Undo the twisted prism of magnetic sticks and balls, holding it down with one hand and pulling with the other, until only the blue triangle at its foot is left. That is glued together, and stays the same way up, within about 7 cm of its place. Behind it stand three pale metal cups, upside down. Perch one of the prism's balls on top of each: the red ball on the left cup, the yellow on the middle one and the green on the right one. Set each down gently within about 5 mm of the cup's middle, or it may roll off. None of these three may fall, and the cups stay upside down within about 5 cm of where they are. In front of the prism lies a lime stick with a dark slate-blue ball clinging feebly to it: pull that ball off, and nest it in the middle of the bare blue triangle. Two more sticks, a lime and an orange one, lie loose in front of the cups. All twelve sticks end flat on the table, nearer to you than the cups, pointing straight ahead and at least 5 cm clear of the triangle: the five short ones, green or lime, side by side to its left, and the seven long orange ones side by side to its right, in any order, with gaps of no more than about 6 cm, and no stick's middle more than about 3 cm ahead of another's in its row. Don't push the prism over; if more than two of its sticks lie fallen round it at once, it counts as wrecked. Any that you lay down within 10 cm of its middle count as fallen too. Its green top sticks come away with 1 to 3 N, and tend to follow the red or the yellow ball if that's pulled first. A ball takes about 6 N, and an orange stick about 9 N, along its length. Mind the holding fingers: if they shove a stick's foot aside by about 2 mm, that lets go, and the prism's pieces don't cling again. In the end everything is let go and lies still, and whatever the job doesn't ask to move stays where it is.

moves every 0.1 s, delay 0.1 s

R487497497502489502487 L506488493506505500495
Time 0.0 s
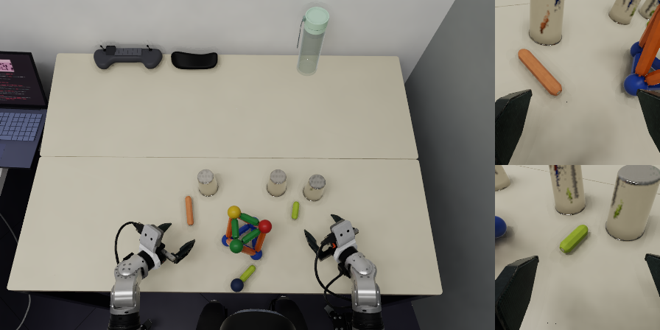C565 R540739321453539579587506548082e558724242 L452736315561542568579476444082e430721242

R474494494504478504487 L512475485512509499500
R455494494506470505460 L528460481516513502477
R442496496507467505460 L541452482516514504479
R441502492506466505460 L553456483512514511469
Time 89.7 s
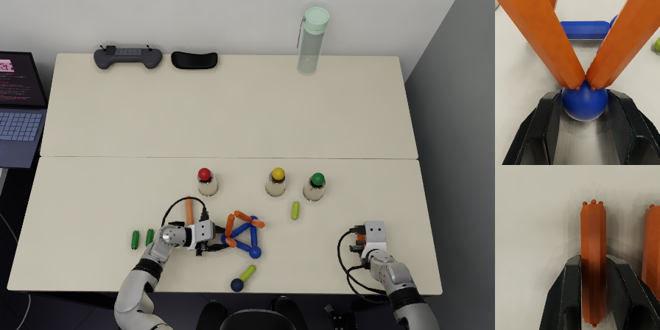C565 R571754312497583556600502502017e575696249 L481751314587549507508501400034e433713269

R508500503501502498514
R507500502501502498511
R507500501500502498506
R508500501500502498500
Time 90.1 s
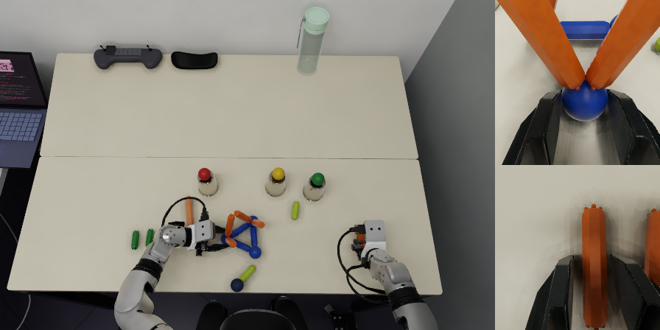C565 R571754313497582558600503502027e575697250 L481751314587549507508501400034e433713269

R508500500500502498500
R508500500
R507500500
R505500500
R504500500
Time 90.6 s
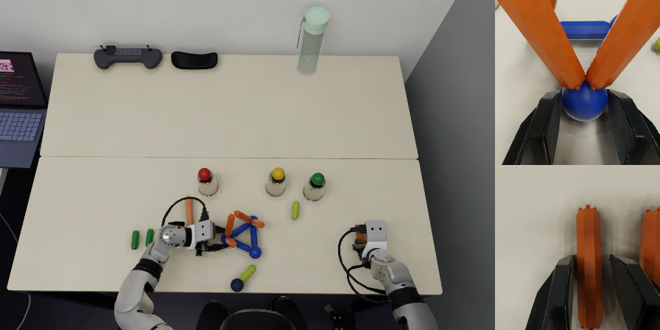C565 R572754313498582558600501501027e575697250 L481751314587549507508501400034e433713269

R503500500
hold
hold
hold
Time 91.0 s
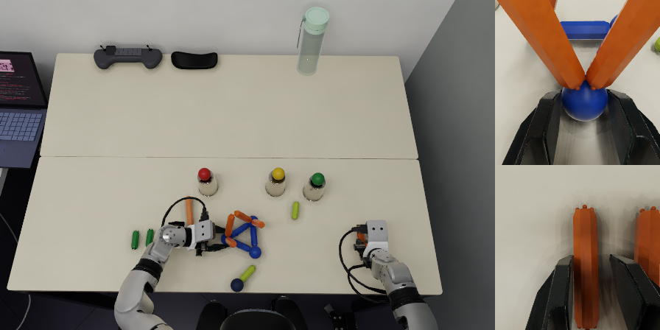C565 R573754313499582558600501500027e575696250 L481751314587549507508501400034e433713269

hold
R500493499
R500486498
R499477498
R495469502502500502500
R477468501513496505500
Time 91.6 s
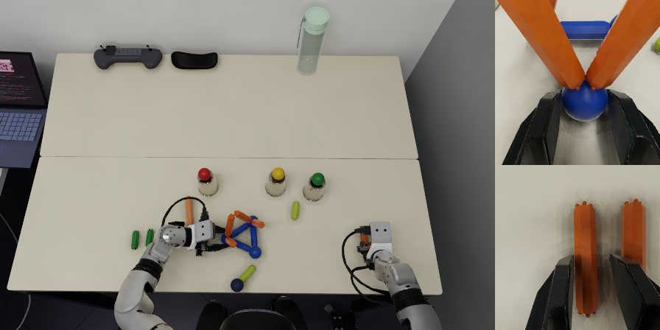C565 R575752311502583555600498499027e576694249 L481751314587549507508501400034e433713269

R459470499524491509500
R433470504534488512500
R420465513539487513500
R414470511538487512506e490551479
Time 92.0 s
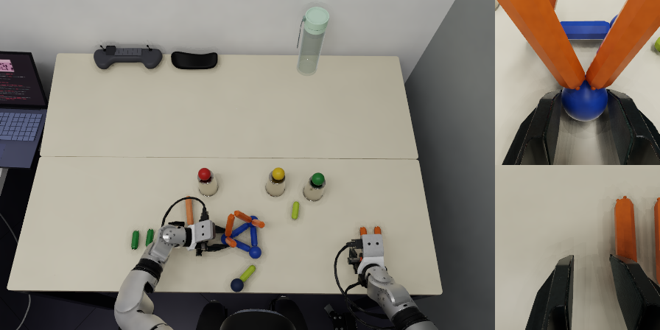C565 R565748306494574567600504504027e576688241 L481751314587549507508501400034e433713269

R416479502534488510506e482561483
R416485499532488508500
R416486499532488507500
R417489499531487507500
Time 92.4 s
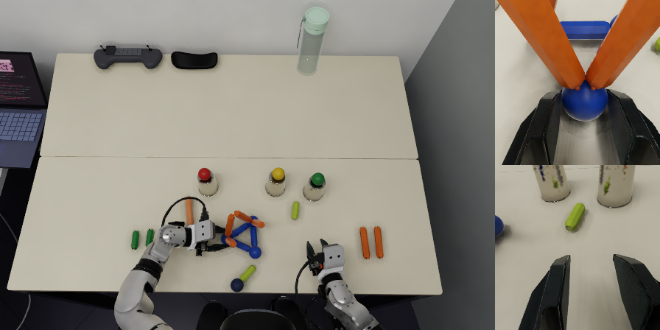C565 R534741310476535591597512521033e568711234 L481751314587549507508501400034e433713269

R420492499531487507500
R434492502528487507500
R448492504525488507500
R470493502515492504500
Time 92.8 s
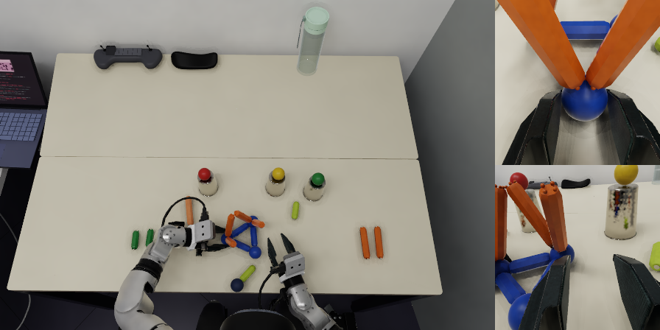C565 R512740313466505594594510533033e554726237 L481751314587549507508501400034e433713269

R483493498508495503500
R491492496504496502500
R492491497503497503500
R492491497503497503500
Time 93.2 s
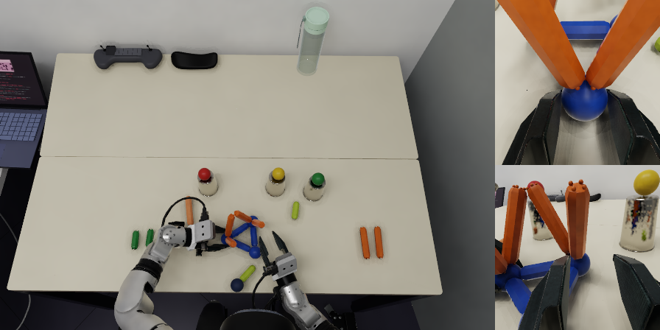C565 R506740314462494592592506539033e550729239 L481751314587549507508501400034e433713269

R492491497503497503500
R494492498502498503500
R496494499
R498497500
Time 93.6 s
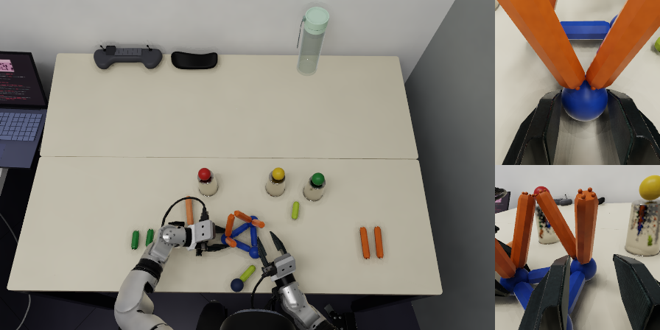C565 R505739314460492591591507540033e550729240 L481751314587549507508501400034e433713269

hold
hold
hold
R494498511
R488496523
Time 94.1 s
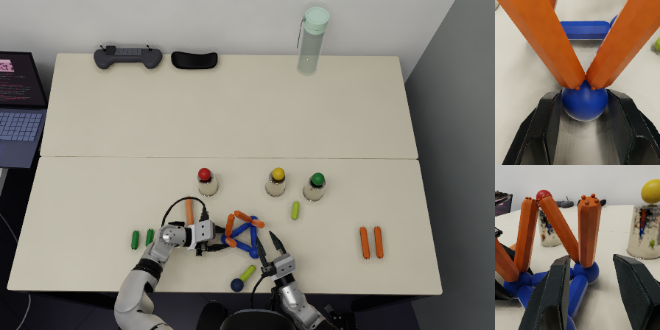C565 R504738314460491591591508541033e549729240 L481751314587549507508501400034e433713269

R488497525
R493502521
R497503513
R500503508
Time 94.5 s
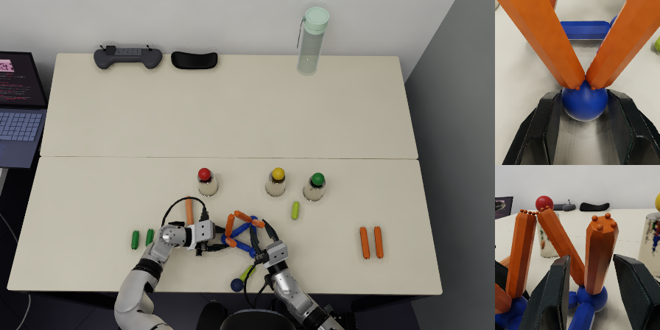C565 R500736321459490591590507542033e547730246 L481751314587549507508501400034e433713269

R502502504500501500496
R502501502
R501499502
R501499501
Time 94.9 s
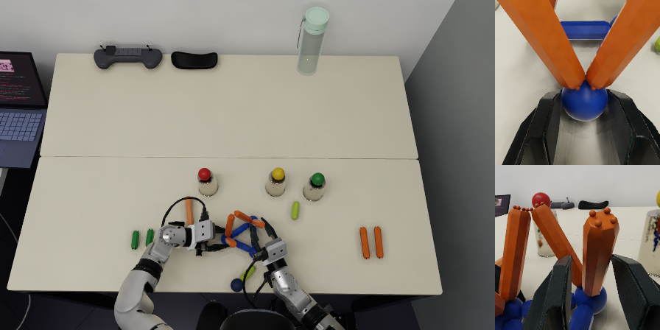C565 R500737322459491591591507541029e546731248 L481751314587549507508501400034e433713269

hold
hold
R501499501500501500471
R500499501500500500471
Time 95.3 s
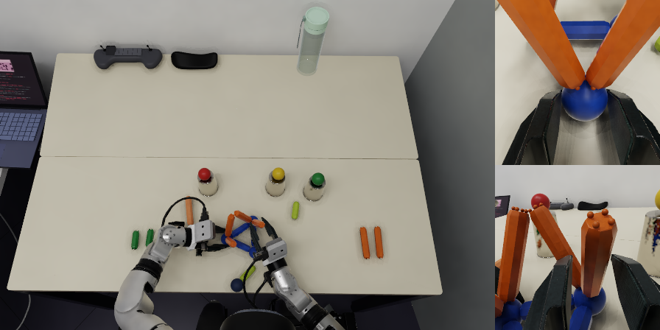C565 R500737323460491591591507541023e546731248 L481751314587549507508501400034e433713269

R500500500500500500484
R500500500500500500484
R500499500500500500484
R502500504493497503490
R503501507485493507490
R504502510477489512490
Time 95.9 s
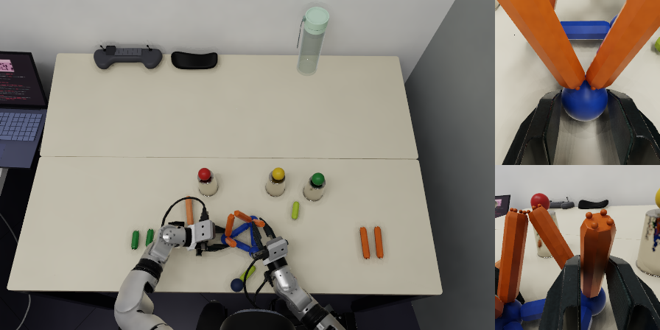C565 R500737323459492591591509541017e546731248 L481751314587549507508501400034e433713269

R505503511472488516490
R505505512469487517490
R505506511467486517490
R504507509468486517490
